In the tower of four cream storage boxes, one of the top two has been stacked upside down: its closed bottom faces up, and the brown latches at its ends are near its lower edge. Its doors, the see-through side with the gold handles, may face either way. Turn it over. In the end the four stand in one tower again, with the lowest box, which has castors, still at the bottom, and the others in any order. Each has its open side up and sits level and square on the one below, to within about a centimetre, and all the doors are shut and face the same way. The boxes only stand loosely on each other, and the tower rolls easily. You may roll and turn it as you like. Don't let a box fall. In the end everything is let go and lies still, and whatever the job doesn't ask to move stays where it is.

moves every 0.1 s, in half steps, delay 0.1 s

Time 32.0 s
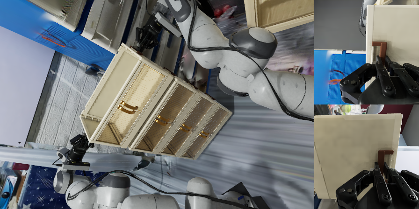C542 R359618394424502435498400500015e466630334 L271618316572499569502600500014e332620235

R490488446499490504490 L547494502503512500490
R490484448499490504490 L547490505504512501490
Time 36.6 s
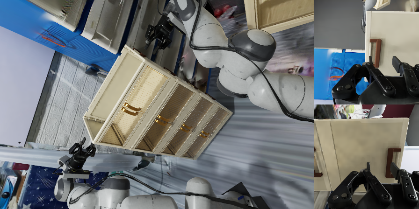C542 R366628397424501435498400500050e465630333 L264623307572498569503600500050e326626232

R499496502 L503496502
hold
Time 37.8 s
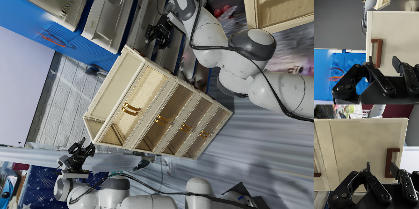C542 R366628398424501435498400500050e465630334 L264622307573499569502600500050e326626232

hold
hold
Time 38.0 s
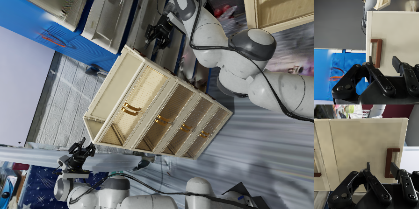C542 R366628398424501435498400500050e465630334 L264622307573498569503600500050e326626232

hold
hold
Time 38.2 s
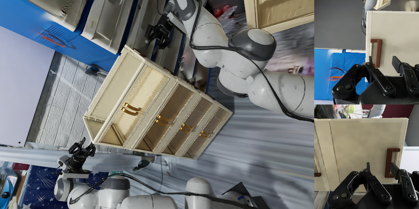C542 R366628398424501435498400500050e465630334 L264622307573498569503600499050e326626232

done
